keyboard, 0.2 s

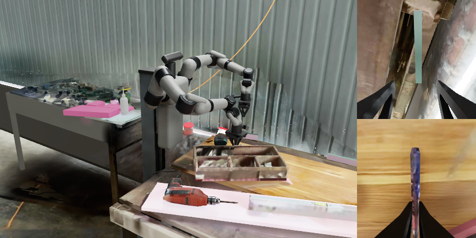R 308 777 1684, -1 100 0, 79 1 -62, 8. L 402 690 1979, -1 100 0, 30 0 95, 50. Base. Camera 827, 0 34 94, 100 0 0

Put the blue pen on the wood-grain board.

R> f8 w2 z16
